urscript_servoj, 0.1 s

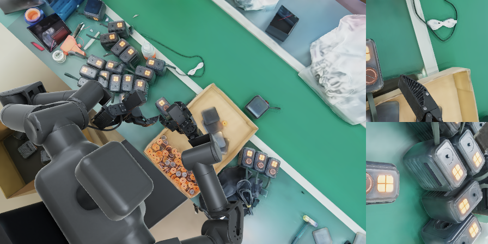R joints -42 -26 69 -116 -23 52 32, 306 158 116, -7 71 -70, 100 10 1, 79. L joints 41 39 10 -164 81 59 61, 257 196 184, 65 -6 -76, -11 -99 -2, 104. Camera 229 -59 1209, 8 12 -99, 81 -58 0
servoj([-0.7336, -0.4593, 1.2089, -2.0212, -0.4002, 0.9054, 0.5548]) # right
rq_move(67) # right
servoj([0.7225, 0.6789, 0.1829, -2.8621, 1.4105, 1.0256, 1.0671]) # left
rq_move(9) # left

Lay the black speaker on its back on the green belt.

servoj([-0.7113, -0.4362, 1.2504, -1.9401, -0.3652, 0.8368, 0.5464]) # right
rq_move(66) # right
servoj([0.7601, 0.6223, 0.1241, -2.8660, 1.3278, 0.9951, 1.0873]) # left
